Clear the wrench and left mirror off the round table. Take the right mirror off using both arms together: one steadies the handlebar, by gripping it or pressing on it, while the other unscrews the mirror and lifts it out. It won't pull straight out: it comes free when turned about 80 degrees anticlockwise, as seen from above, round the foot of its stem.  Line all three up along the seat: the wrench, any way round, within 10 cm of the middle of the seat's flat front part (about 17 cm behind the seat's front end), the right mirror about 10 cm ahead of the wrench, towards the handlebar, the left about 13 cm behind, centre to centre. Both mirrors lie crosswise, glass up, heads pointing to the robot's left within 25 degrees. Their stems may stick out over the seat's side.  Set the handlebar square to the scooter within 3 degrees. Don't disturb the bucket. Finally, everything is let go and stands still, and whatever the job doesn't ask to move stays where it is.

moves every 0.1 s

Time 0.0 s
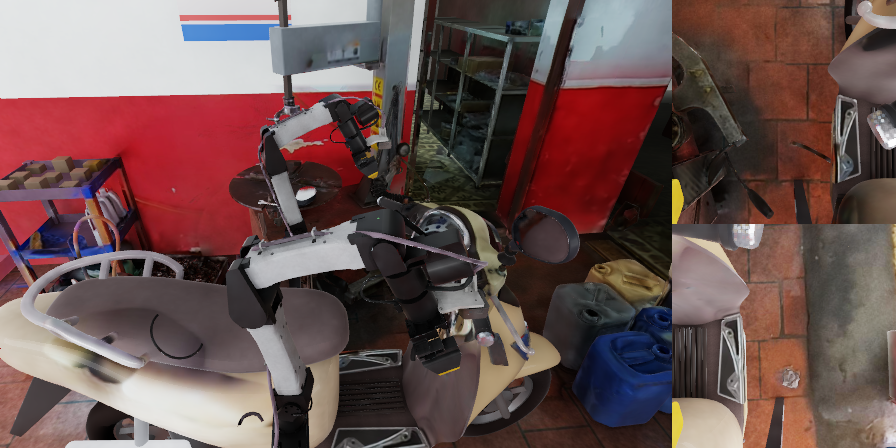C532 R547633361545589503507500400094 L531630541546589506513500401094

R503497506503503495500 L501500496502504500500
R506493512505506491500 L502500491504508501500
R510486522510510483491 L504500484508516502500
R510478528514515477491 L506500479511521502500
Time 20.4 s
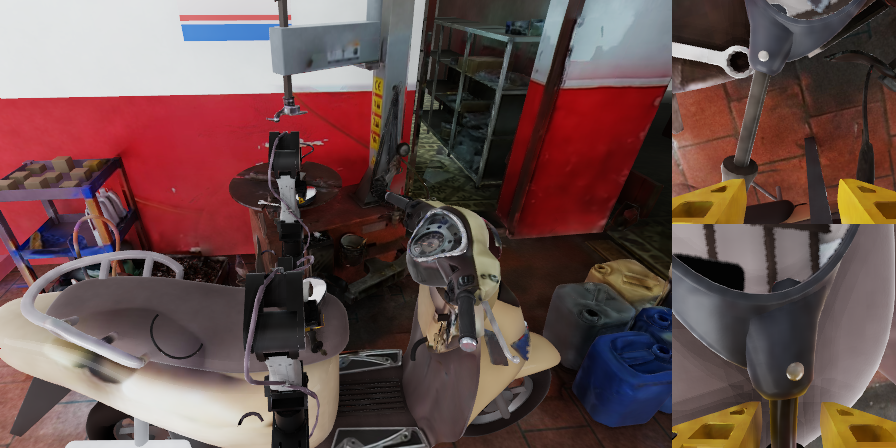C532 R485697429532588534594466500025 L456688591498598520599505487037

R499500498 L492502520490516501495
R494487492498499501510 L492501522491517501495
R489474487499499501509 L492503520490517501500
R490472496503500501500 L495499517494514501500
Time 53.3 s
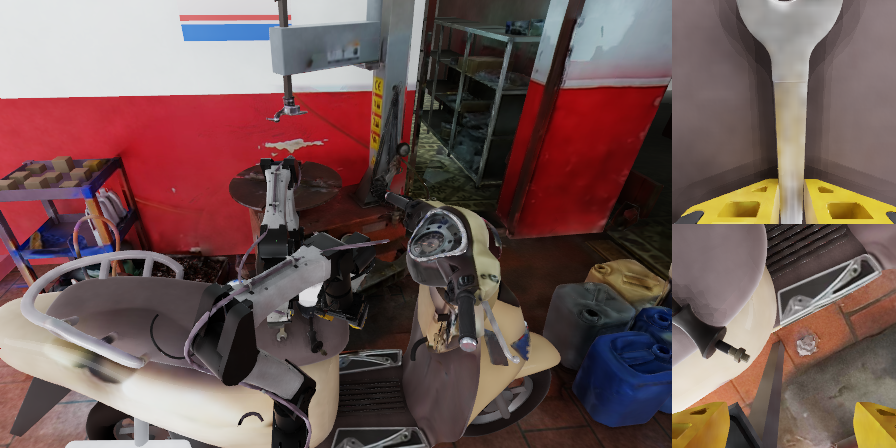C532 R505668406509597524593500463053 L464698439501600503401501489009

L500503502
L500503502
L500503502
L500503502
L500502502
L500502502
L500502502
L500502502
L500503502
L500503502501499500516
L500502502501499500516
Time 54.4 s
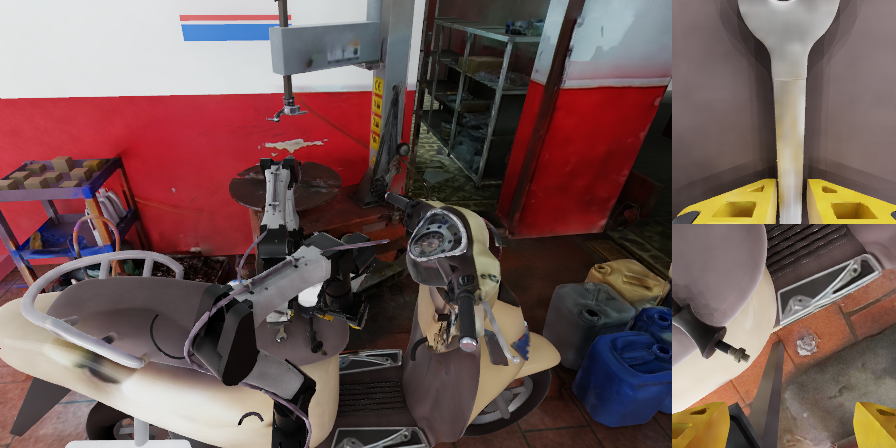C532 R505668406509597524593500463053 L463698439500600503401500489018

L501502502501499500512
L505503502
L505503502
L505503502
L506485502
L506468502
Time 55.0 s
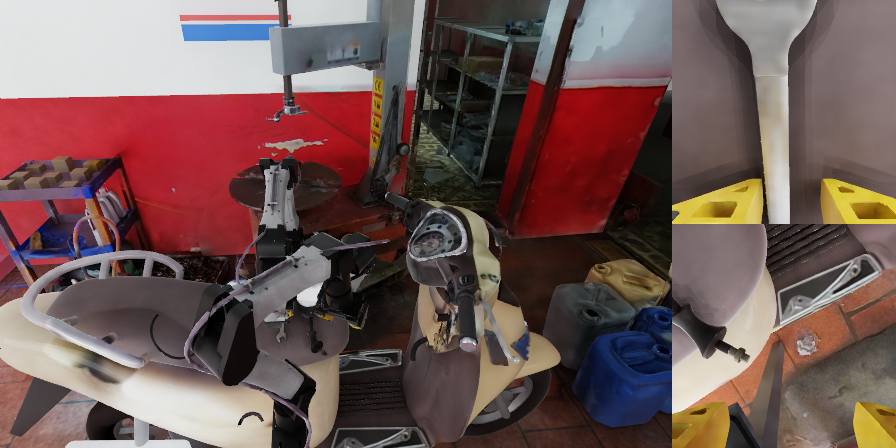C532 R505668406509597524593500463053 L462697441500600506401500490024

L505452500
L505440489493498499500
L503431493485498498510
L502428500479498498510
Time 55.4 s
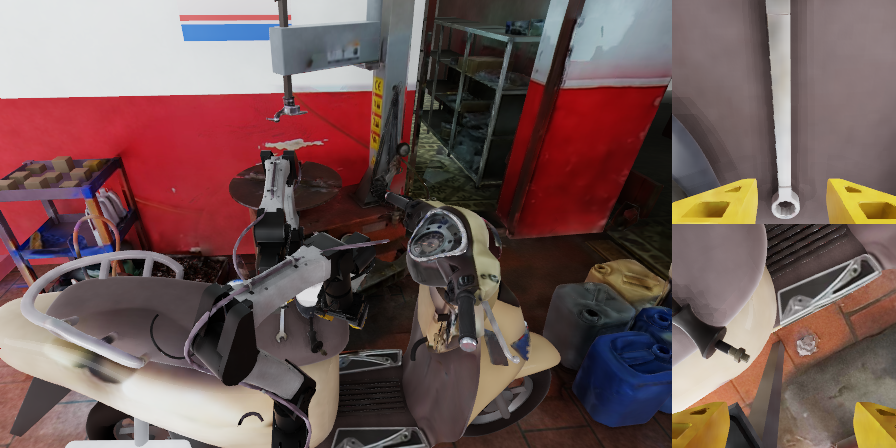C532 R505668406509597524593500463053 L462684443500600505401501490031

L500426509476498498516
L498428516476498497511
L497434523478498497516
L497439526480498497511
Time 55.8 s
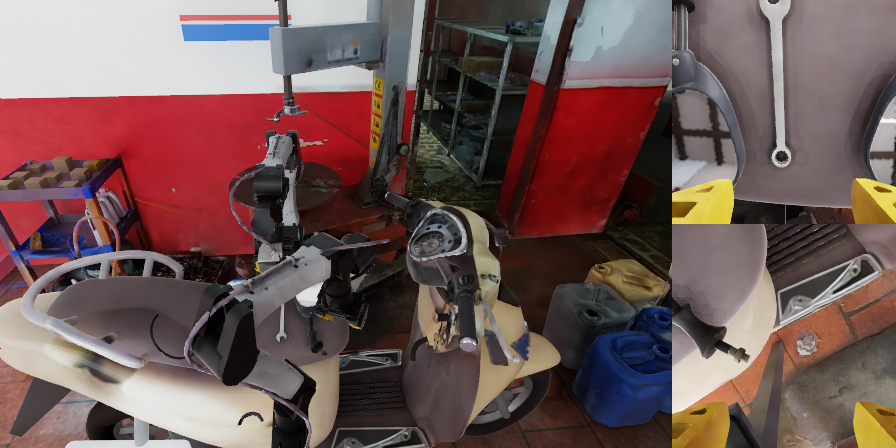C532 R505668406509597524593500463053 L460661447502598479400500491052

L498441527480497498516
L498441527480497498511
L500457518485497498505
L503472508491497499500
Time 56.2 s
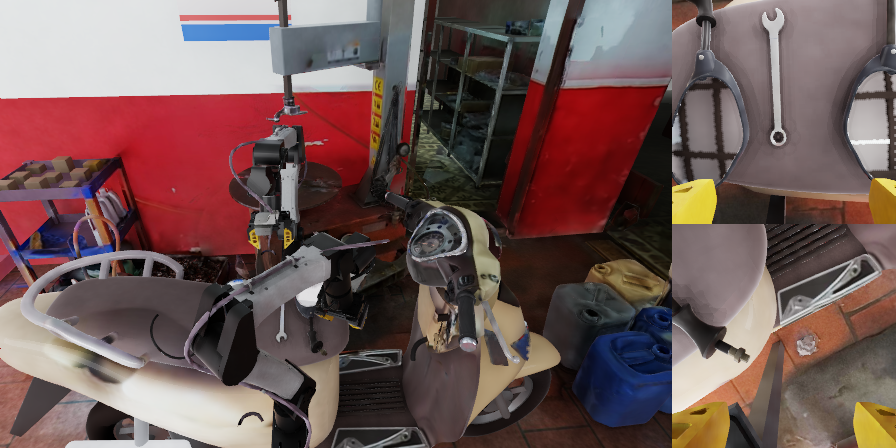C532 R505668406509597524593500463053 L458648455503593463400500492065

L504483501495496499500
L504486500496497500500
L503486500496497500500
L503486500496497500500
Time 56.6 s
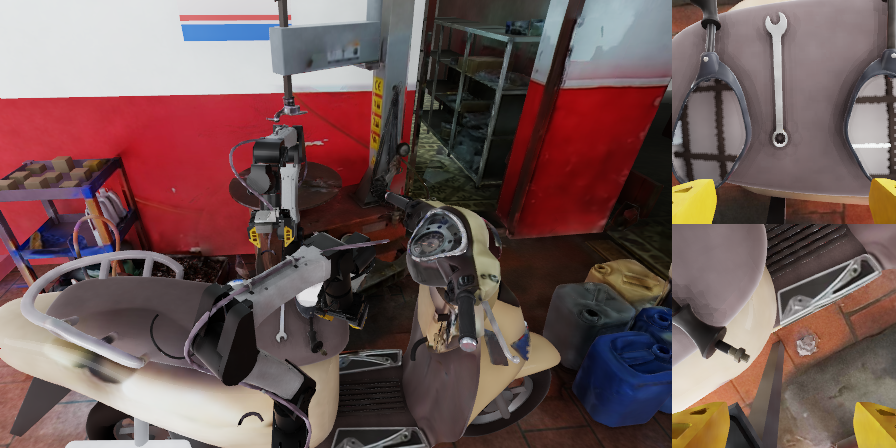C532 R505668406509597524593500463053 L459647455504592462400500490065

L503488500497498500500
L502492500
L502495501
L501497501
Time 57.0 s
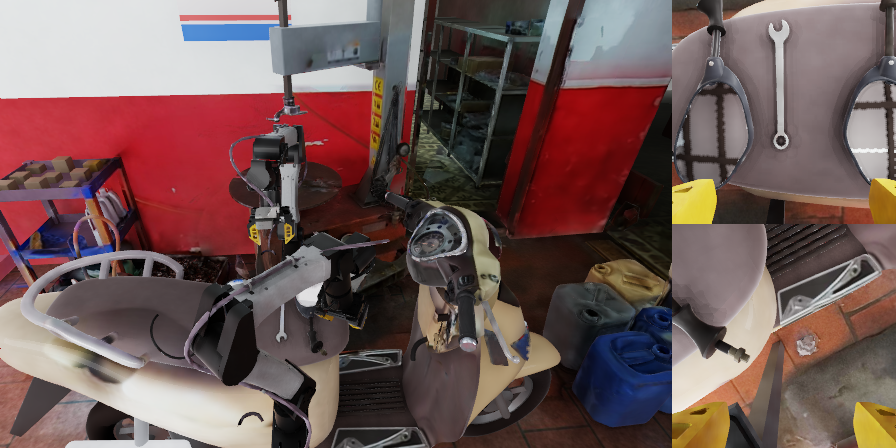C532 R505668406509597524593500463053 L459645455504592460401500489065

L501498501
hold
hold
hold
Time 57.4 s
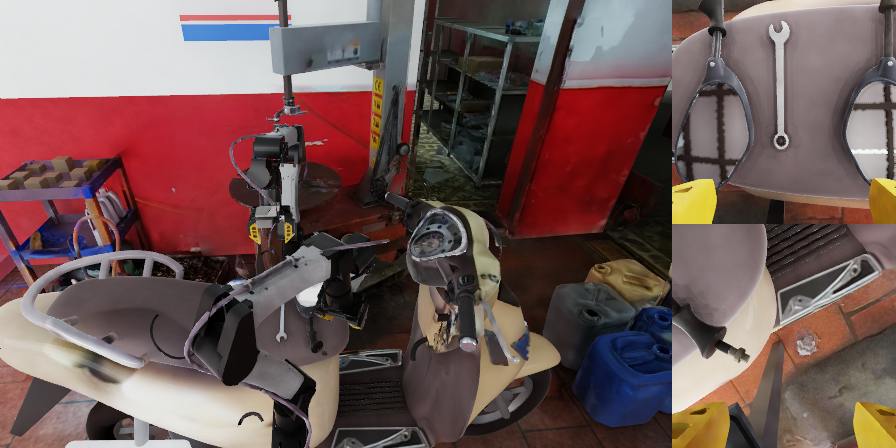C532 R505668406509597524593500463053 L459644455504591460401500489065

hold
hold
hold
hold
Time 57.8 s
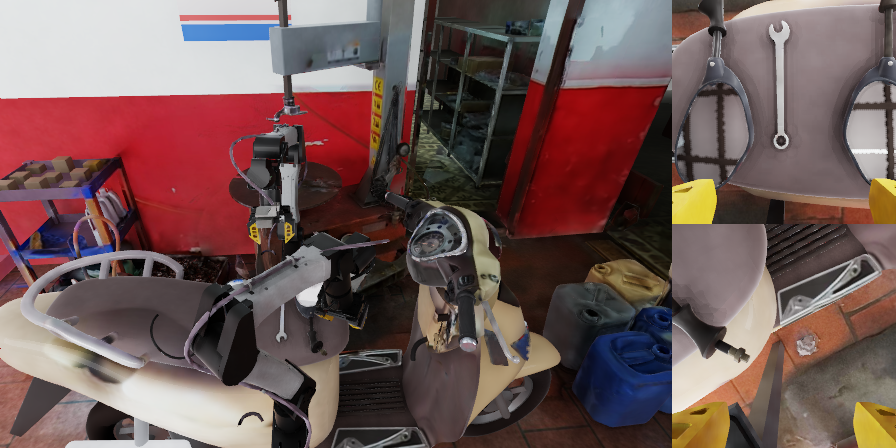C532 R505668406509597524593500463053 L459644455504591460401500489065

hold
hold
hold
hold
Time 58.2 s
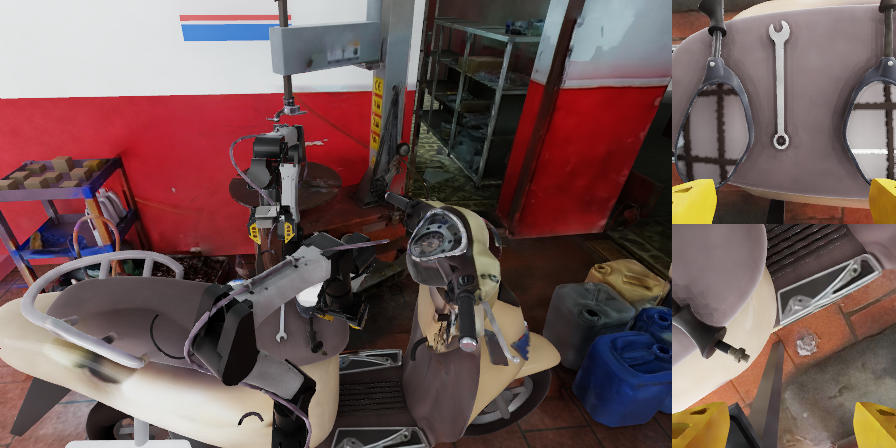C532 R505668406509597524593500463053 L459644455504591460401500489065

hold
hold
hold
hold
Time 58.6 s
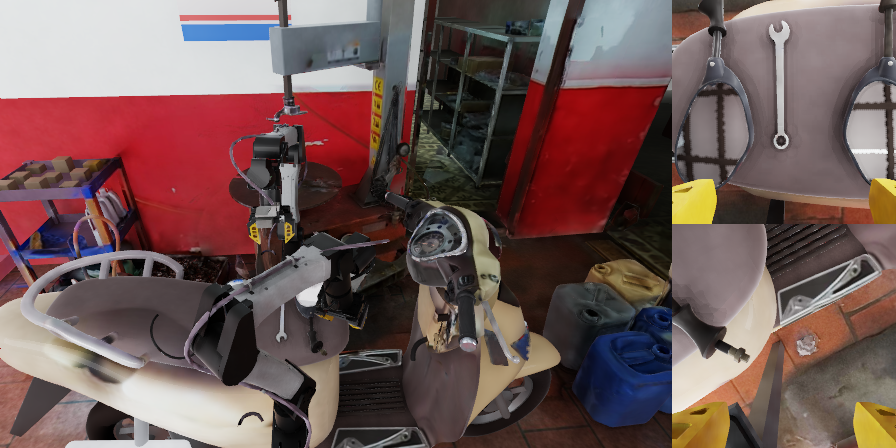C532 R505668406509597524593500463053 L459644455504591460401500489065

done
